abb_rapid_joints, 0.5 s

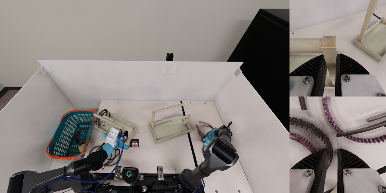R joints -46 104 -60 13 45 81, 269 -498 18, 19 3 -98, -70 70 -12, 14. L joints -66 57 -31 66 36 -83, 242 89 198, 77 -39 -50, -45 -89 -1, 15. Camera -61 -38 923, 64 0 -77, 1 -100 1
T_ROB_R: MoveAbsJ [-45.6,103.8,-60.3,13.4,45.0,81.5], vmax, fine, tool0;
T_ROB_R: g_MoveTo 14.4;
T_ROB_L: MoveAbsJ [-66.2,57.5,-31.4,66.1,36.0,-82.8], vmax, fine, tool0;
T_ROB_L: g_MoveTo 14.8;

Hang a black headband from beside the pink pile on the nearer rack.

T_ROB_R: MoveAbsJ [-45.6,103.5,-59.2,14.0,43.6,80.9], vmax, fine, tool0;
T_ROB_R: g_MoveTo 0.0;
T_ROB_L: g_MoveTo 0.0;
